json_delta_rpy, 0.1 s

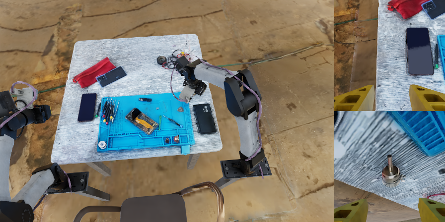R 417 -235 59, 31 -27 -91, 66 75 0, 51. L 254 435 215, 69 0 -72, 0 -100 0, 35. Camera -168 -43 896, 48 -3 -88, -8 -100 -1

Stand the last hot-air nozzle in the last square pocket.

{"right": {"position": {"x": 0.3, "y": 0.4, "z": -2.7}}}
